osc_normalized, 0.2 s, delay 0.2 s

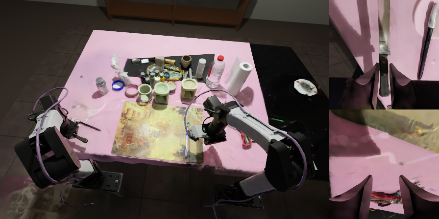R 236 -204 76, -7 8 -99, 94 35 -4, 45. L 184 476 57, 12 32 -94, 94 -34 1, 17. Camera -101 20 845, 52 3 -85, 10 -99 2

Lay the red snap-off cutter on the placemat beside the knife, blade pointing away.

[0.044, -0.086, -0.004, 0.035, 0.005, -0.222, -0.04, -0.001, -0.004, 0.000, -0.003, 0.004, 0.000, 1.00]
